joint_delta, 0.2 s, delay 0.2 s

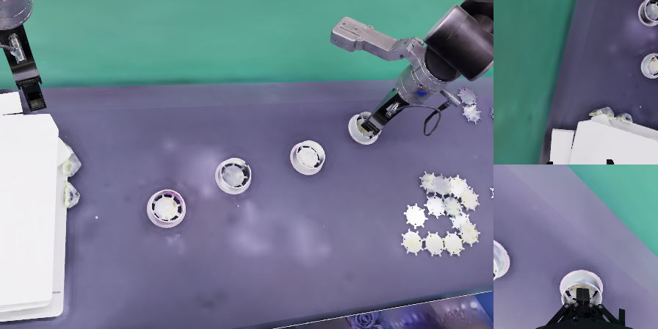R joints 98 40 -132 -84 97 53 4, 427 -254 22, 0 1 -100, 66 -75 -1, 0. L joints -118 40 135 -84 -47 42 -58, 460 271 170, 0 0 -100, -97 -26 0, 68. Camera 150 191 740, 28 -28 -92, -16 -96 24

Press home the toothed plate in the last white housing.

R470499520512484501496500 L500500500500500500500501
